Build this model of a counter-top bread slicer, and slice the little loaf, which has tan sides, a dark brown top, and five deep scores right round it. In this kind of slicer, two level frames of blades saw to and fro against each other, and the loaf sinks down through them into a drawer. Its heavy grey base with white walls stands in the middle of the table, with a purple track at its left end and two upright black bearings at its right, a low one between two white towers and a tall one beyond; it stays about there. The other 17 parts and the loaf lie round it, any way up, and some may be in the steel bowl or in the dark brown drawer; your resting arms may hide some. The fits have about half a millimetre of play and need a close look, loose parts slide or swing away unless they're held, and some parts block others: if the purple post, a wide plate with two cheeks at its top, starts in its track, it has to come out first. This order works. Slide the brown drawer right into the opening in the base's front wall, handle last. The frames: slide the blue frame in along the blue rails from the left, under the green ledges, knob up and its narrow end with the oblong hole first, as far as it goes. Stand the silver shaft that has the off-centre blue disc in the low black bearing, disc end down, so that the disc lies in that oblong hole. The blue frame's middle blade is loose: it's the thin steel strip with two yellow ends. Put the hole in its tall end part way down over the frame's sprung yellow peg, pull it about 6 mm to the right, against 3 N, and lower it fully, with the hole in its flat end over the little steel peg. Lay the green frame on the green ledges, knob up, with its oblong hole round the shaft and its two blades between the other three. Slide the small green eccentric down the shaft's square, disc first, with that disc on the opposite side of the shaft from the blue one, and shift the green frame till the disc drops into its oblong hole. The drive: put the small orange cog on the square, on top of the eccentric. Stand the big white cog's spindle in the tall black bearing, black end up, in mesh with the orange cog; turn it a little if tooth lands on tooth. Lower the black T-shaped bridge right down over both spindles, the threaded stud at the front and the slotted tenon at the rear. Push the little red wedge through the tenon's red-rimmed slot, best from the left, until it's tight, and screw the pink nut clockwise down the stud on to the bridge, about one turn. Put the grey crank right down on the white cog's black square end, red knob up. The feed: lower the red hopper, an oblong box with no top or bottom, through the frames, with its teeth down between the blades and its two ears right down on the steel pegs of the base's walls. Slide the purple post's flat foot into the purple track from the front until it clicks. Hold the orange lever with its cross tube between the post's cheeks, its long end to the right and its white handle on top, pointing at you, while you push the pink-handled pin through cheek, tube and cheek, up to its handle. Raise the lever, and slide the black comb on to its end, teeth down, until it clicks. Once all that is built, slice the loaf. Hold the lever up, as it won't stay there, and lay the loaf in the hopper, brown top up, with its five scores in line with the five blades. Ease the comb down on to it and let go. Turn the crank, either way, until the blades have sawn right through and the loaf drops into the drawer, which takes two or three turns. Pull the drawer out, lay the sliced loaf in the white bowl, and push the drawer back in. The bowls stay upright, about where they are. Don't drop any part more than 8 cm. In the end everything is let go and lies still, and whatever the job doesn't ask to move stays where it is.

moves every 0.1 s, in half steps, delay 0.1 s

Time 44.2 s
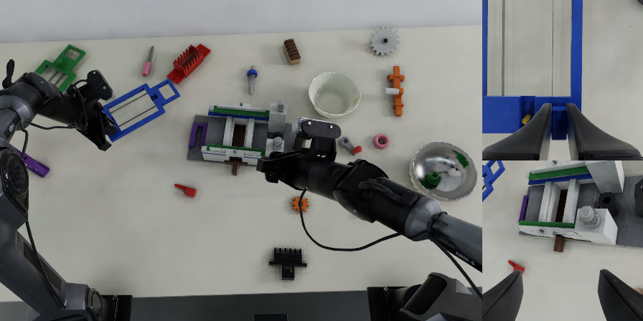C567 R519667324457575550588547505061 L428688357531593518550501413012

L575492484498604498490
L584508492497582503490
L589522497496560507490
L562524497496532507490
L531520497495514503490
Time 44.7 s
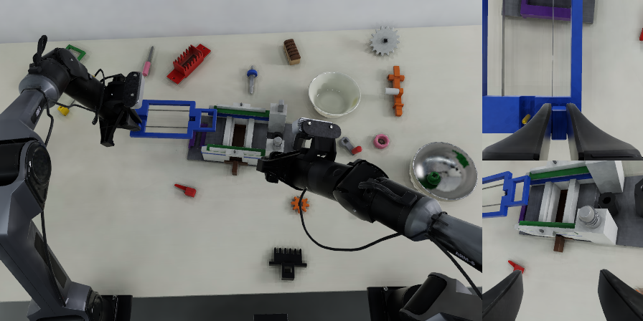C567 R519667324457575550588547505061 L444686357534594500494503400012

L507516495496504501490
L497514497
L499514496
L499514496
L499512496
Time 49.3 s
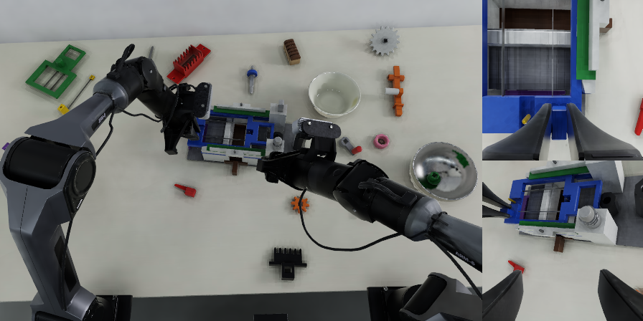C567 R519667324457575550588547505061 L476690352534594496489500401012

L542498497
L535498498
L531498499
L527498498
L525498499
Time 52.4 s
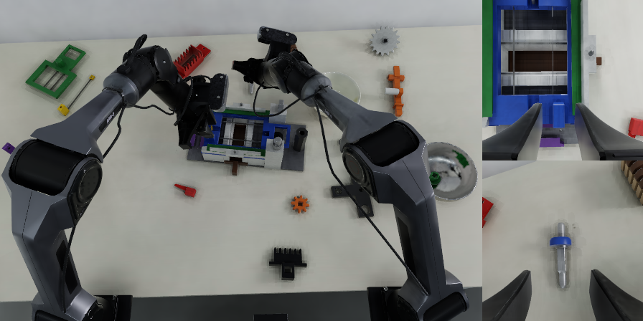C567 R512692395478579557594532492047 L485682351537593495487500401027

R494490517507500504500 L485502503
R497478514507500504500 L490502500
R498482510506500501500 L495502497
R500484508 L498502498
R501488506
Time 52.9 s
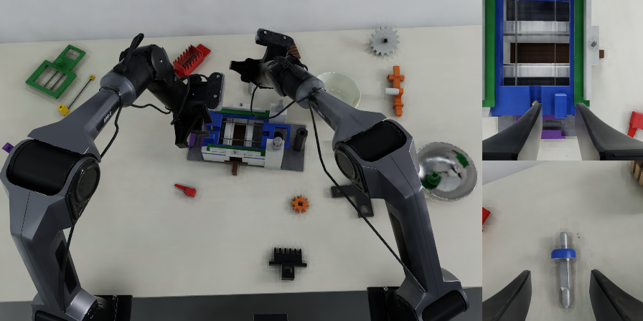C567 R510694398477577560594534492047 L483681351535593496488500401027

R501490504
R501492504
R502494502
R502494502
R502496500
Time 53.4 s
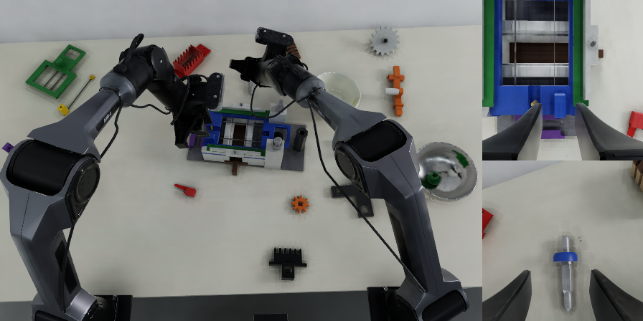C567 R510694398477576561594534493047 L483681351535594496488500401027

hold
hold
hold
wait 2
R501518513500494498494
R501532525499490496494
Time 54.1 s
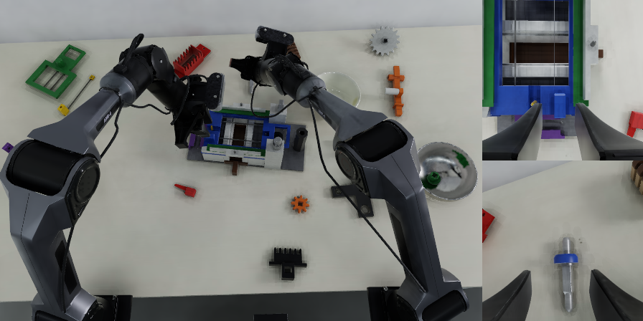C567 R510693399477576561594534493046 L483681351535594496488500401027

R501534525499488496500
R496540520497492497500
R493540513495496497500
R492538510
R495536505
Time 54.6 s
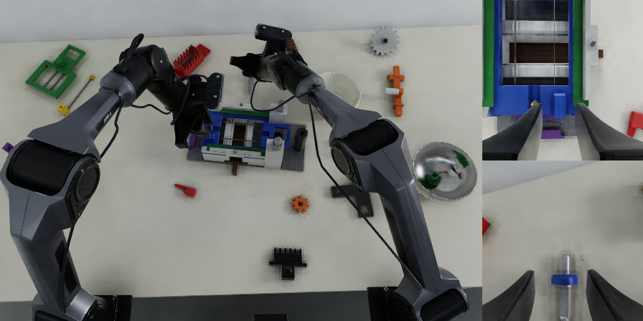C567 R510697404475575561594533498042 L483681351535594496488500401027

R495534503
R496528501
R496528501
R496528501
R496528501
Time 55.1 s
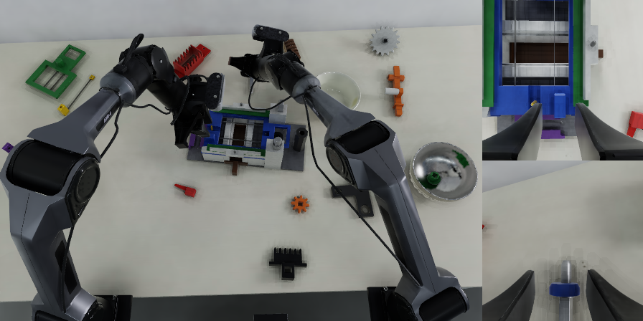C567 R509700407475575561594533498042 L483681351535594496488500401027

R498524498
R499520496
R499518494
R499516494
R500518492
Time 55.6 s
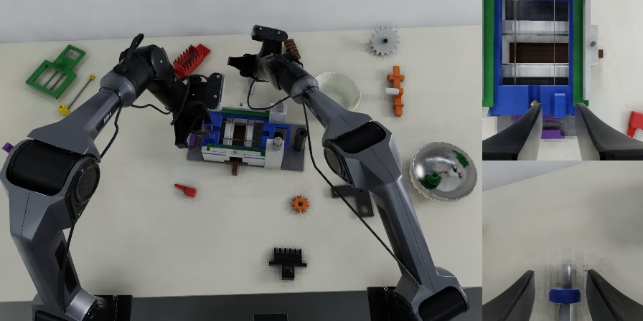C567 R508701407475575561594533498042 L483681351535594496488500401027

R500518492
R501516494
R501510496
R500504498
hold
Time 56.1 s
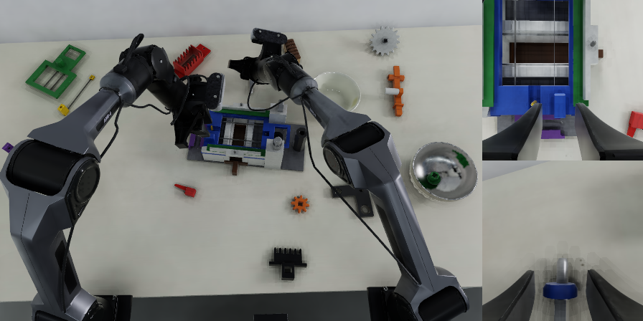C567 R509703406476577559595532498042 L483681351535594496488500401027

hold
hold
R500498500502500500460
R500498500502500500460
R500498500502500500474
R498498500502500502475
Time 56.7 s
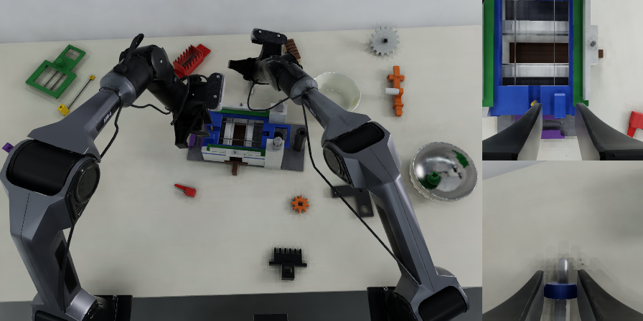C567 R509704406476577559595532498026 L483681351535594496488500401027

R498498500500500502475
R500498500500500500475
R500490500
R500480502
R500462500
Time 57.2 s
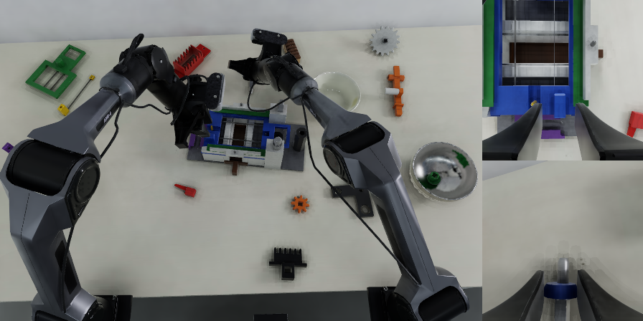C567 R508703406475577559595532498026 L483681351535594496488500401027

R500442500
R498448502
R497464503
R498482502
R500492500
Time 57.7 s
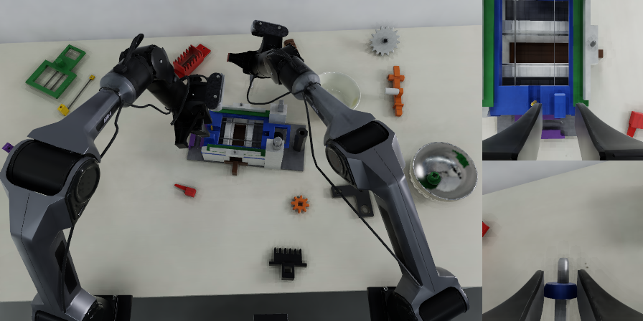C567 R508697407475577560595532498026 L483681351535594496488500401027

R498492500
R500492500
R498492502
R498492502
R498494502
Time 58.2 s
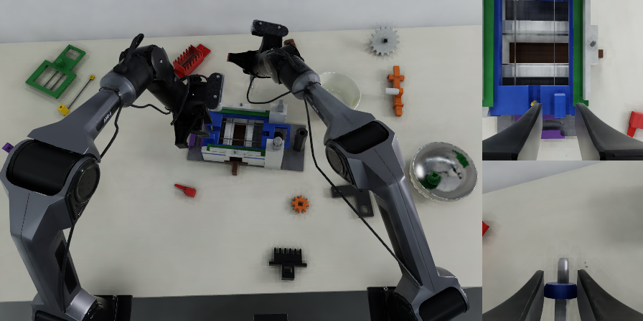C567 R509697406476577559595532498026 L483681351535594496488500401027

hold
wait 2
R497462458488512516490 L506448481509500486506
R494426417473526531490 L512398462518502473506
R488398385463536545490 L521356451529500461495
R485390374460540551490 L526334455535500454493
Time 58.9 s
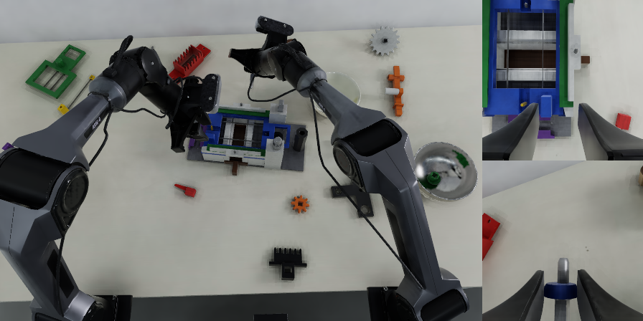C567 R509688400473579556591539488026 L483674346541591498488503401030

R484394367460538551490 L527334453537498453500
R486402366458538550490 L525336452537498451500
R489404364458536550490 L523336450539498451500
R488404366458536550490 L521334449542496450500
R488404366460536553490 L521334449542496450500
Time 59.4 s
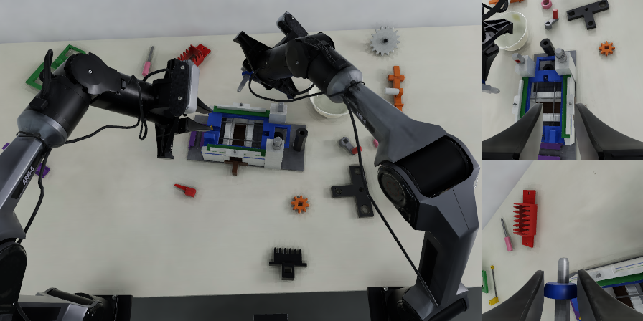C567 R507663374459579545565560453026 L488641335568572517493529404025

R488402366460536553490 L519332449542496450500
R488402366459534555490 L513384468529496463500
R488402368459532555490 L507436487517496479500
R490402369459532556490 L502476500508496492500
R490404369458530558490 L499490506505496497500
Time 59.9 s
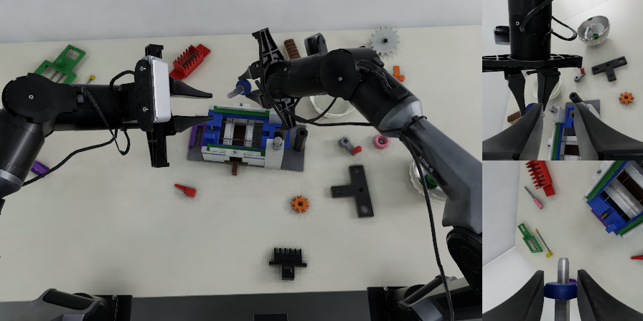C567 R505639347440570540526564427026 L491618327582549529503547412025

R493442410469520540490 L499488506505496497500
R496480454479510520490 L499486504505496497500
R497508485489504506490 L499488504
R499520496492502500490 L500492502
R499518496492502498490
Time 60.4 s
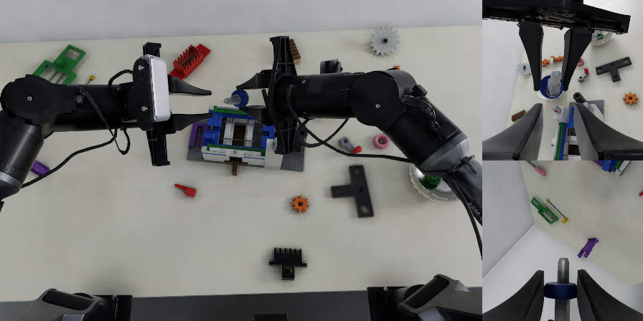C567 R503627334430561538505557418026 L491617327582547531505548412025

R498516498494502499490
R498512498
R500510500
R500508500
R500504502
